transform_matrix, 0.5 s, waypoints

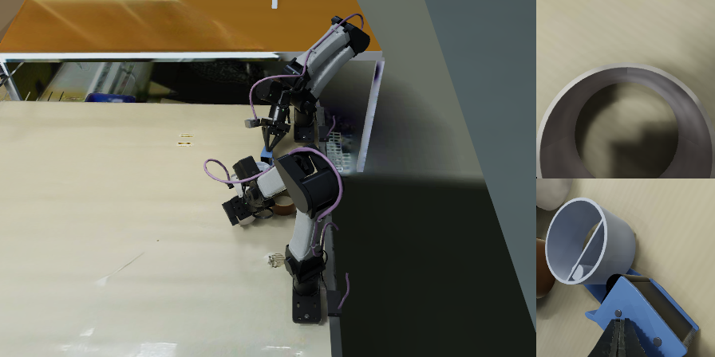R 115 -161 67, 23 63 -74, 42 -75 -51, 0. L 179 77 35, 30 -42 -86, -82 -58 0, 89. Camera 64 978 1099, 3 -70 -72, -100 -4 0
right matrix: 0.876 0.424 0.229 0.115 0.196 -0.748 0.634 -0.161 0.440 -0.511 -0.738 0.067; gripper: 0.000
left matrix: 0.495 -0.817 0.296 0.179 -0.700 -0.577 -0.422 0.077 0.515 0.002 -0.857 0.035; gripper: 0.089

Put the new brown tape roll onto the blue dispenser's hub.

right matrix: 0.886 0.395 0.242 0.114 0.186 -0.781 0.596 -0.168 0.425 -0.483 -0.766 0.060
left matrix: 0.318 -0.925 0.205 0.118 -0.773 -0.379 -0.509 0.058 0.549 0.003 -0.836 0.096; gripper: 0.090
